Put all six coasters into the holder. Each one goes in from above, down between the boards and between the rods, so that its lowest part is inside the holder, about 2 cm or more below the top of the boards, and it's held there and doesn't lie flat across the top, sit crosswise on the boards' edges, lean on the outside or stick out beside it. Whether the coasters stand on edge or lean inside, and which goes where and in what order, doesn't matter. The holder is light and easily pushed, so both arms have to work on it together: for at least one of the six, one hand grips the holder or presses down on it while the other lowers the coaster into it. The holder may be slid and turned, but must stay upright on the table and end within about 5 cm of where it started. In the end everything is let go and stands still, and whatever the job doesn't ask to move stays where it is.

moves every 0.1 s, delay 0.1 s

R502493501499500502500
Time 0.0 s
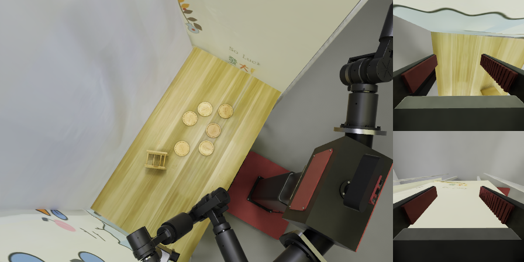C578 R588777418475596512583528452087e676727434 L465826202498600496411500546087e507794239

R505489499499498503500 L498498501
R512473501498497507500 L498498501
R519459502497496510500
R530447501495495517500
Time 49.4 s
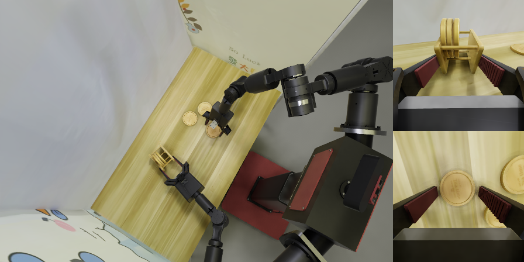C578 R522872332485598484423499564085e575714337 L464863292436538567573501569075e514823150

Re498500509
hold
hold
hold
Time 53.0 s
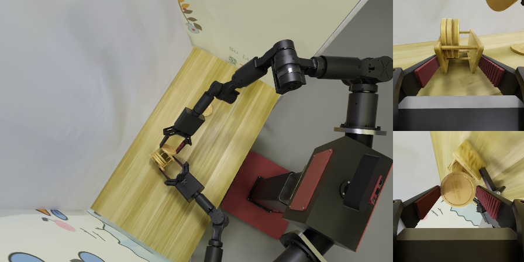C578 R467837301443557441582547467075e571723360 L464863292436538567573501569075e514823150

R485503494455521492500
R490505496463515494500
R494505498478508497500
R497504499489503498500
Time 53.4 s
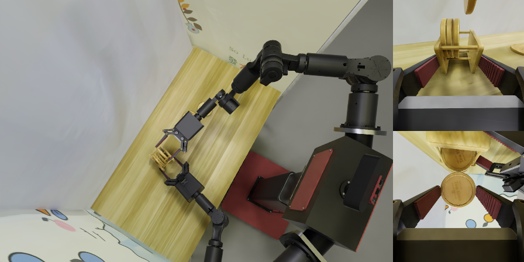C578 R461838297430526433570506429075e567746372 L464863292436538567573501569075e514823150

R499506499496501499500
R500509500
R501507500
R500502500
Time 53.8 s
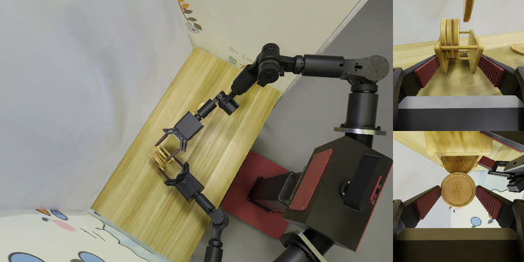C578 R460840298429523434568500427075e568752373 L464863292436538567573501569075e514823150

hold
hold
R500504498
R499507497
R500509497
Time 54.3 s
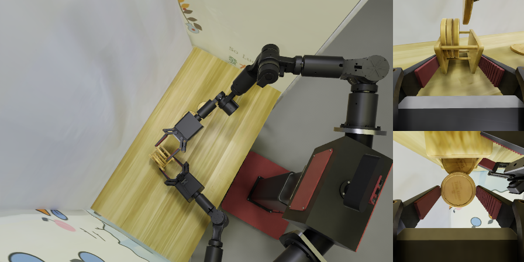C578 R460841298429523434568500427075e568753373 L464863292436538567573501569075e514823150

R500510498
R499510498
R499510498
R500510498
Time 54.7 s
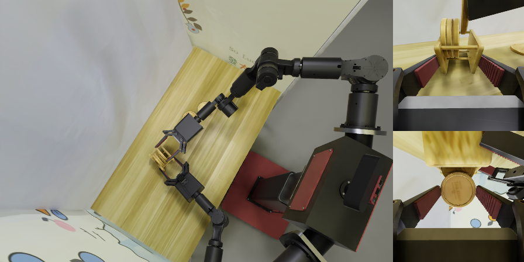C578 R460845297429523434568501427075e568757372 L464863292436538567573501569075e514823150

R500511499
R500512499
R500511499
R499509498
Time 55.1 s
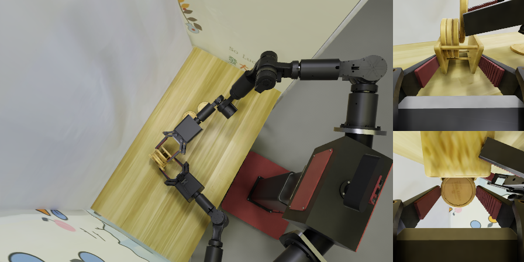C578 R459849297429523434568501427075e568761371 L464863292436538567573501569075e514823150

R498507498
R500506499
R501505501
R501502501
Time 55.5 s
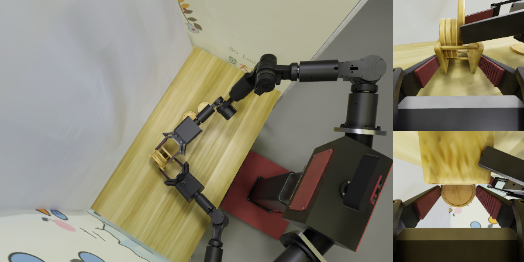C578 R459851296429522434568500427075e568764370 L464863292436538567573501569075e514823150

hold
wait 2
R500500500500500500514
R500500500500500500512
R500499500500500500510
